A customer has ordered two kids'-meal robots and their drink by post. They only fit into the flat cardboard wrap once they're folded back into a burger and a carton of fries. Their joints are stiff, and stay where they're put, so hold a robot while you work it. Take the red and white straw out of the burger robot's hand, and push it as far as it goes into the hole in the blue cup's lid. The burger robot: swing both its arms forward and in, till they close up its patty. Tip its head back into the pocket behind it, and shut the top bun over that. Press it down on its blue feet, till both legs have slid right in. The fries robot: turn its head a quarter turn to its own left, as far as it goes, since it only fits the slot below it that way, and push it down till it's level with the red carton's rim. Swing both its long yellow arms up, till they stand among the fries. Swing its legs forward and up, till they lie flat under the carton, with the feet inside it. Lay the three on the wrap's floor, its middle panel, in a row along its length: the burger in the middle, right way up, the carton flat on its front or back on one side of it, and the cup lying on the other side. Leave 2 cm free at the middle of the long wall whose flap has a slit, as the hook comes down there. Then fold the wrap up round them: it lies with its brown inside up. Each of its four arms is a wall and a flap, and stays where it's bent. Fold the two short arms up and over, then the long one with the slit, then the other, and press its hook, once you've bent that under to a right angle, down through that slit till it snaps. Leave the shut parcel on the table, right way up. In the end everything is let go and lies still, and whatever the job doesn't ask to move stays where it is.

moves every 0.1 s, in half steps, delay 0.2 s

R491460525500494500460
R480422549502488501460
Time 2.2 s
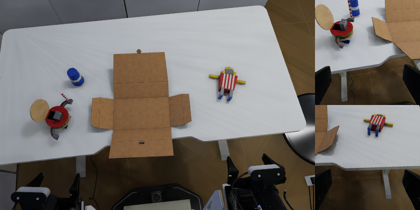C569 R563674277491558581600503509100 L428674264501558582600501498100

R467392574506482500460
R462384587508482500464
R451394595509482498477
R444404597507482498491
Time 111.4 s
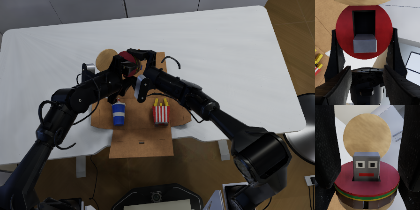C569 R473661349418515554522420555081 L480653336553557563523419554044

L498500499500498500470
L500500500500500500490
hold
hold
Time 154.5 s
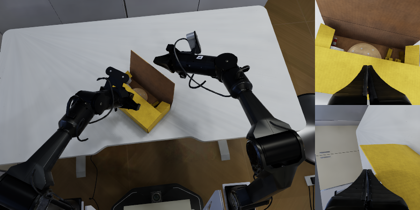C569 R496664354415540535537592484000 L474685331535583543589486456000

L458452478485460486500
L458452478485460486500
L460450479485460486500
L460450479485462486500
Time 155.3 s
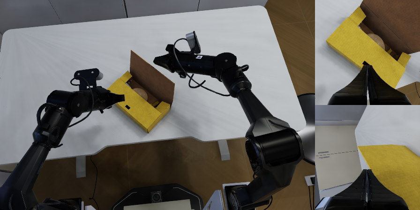C569 R496665354415541534538591484000 L462672323530586541594467500000

L483476493497486495500
L485478494497488495500
L485476494497486495500
L485476494497488495500
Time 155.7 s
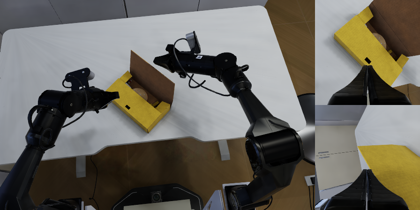C569 R496665354415541534538591484000 L459670322529587540593465510000

L486476492497488495500
L486478492497488495500
L489480495499490498500
L494484498501494498500
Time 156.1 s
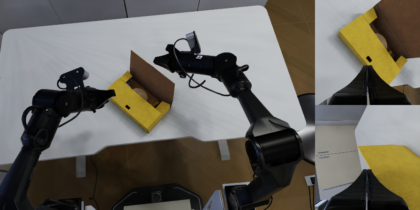C569 R496665354415541534537591484000 L457667321528587540591463517000

L496488499
L496490499
L496490499
L496490501
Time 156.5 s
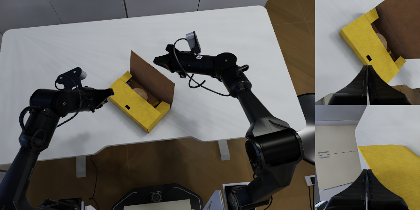C569 R496665354415541534538591484000 L457667320528588539591462519000

L498492501
L498494501
hold
hold
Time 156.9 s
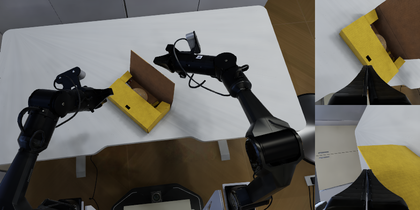C569 R496665354415541534538591484000 L457666320528587540590462519000

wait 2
R498502499
R496506501
R496506501
R498504501
R491504494
R487506486
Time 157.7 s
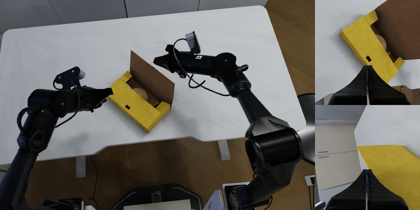C569 R496666354415541534538591484000 L457665320528587540590462519000

R484508483
R484506481
R488502484
R490500485
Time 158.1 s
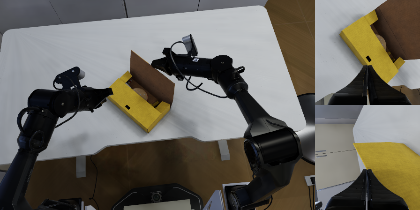C569 R493668352416542533539591484000 L457665320528587540590462519000

R487504478
R485510471
R488510474
R493508481
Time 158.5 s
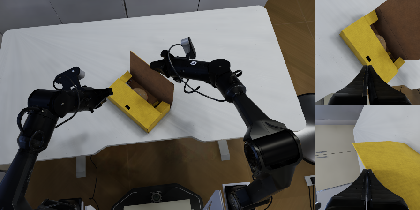C569 R492668351416541535538591484000 L457665320528587540590462519000

R497504489
R498500491
R508490502
R517478513
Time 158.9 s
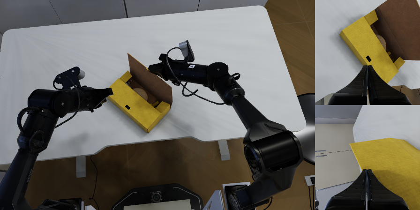C569 R491669349416541535538591484000 L457665320528587540590462519000

R532484511
R542492505
R546502500
R535504495
R521508491
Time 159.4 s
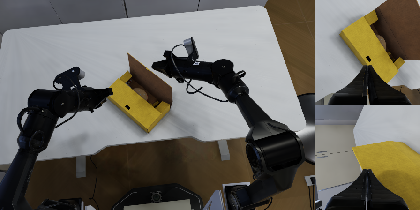C569 R496668351416541535537591483000 L457665320528587540590462519000

R513510491
R510512492
R509510496
R509510498
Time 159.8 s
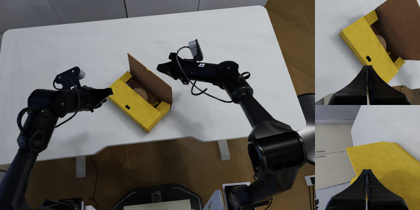C569 R499671350416542534539591484000 L457665320528587540590462519000

R507512498
R507512498
R504510499
R504506499
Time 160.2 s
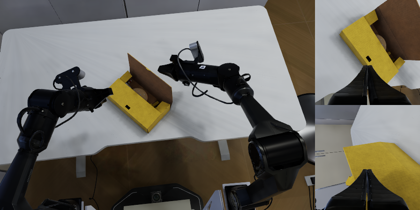C569 R499672350416542535539591485000 L457665320528587540590462519000

R504504499
R504504499
R504504499
R502504499
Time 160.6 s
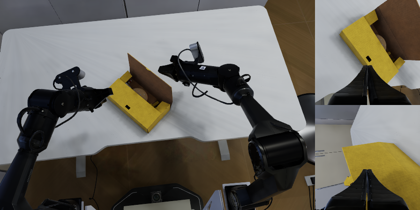C569 R500673350416541535539591485000 L457665320528587540590462519000

hold
hold
hold
hold
